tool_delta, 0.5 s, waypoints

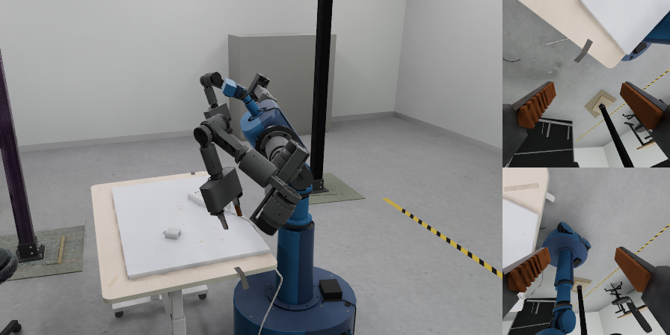R -138 645 2263, 31 95 -3, 62 -18 76, 68. L -60 643 1288, 28 96 5, 54 -20 82, 68. Base. Head 0 67. Camera 840, 0 34 94, 100 0 0

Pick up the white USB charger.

R500500500500500500500 L500500500 B518505473
